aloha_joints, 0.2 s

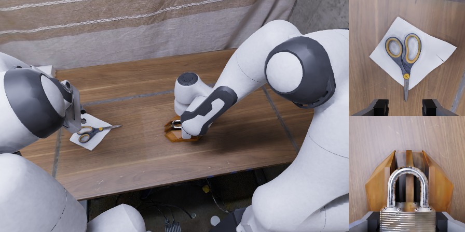R joints -9 25 27 -139 -31 158 9, 442 -66 69, 0 0 -100, 99 -15 0, 52. L joints 25 19 -10 -129 -23 141 -15, 516 348 137, 2 -31 -95, 100 7 -1, 36. Camera -42 76 889, 54 -11 -84, -19 -98 0
[0.431, 0.327, -0.176, -2.250, -0.410, 2.461, -0.270, 0.46, -0.164, 0.434, 0.479, -2.422, -0.548, 2.759, 0.152, 0.66]

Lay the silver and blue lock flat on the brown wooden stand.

[0.431, 0.327, -0.176, -2.249, -0.410, 2.461, -0.270, 0.47, -0.164, 0.436, 0.478, -2.419, -0.548, 2.757, 0.152, 0.93]
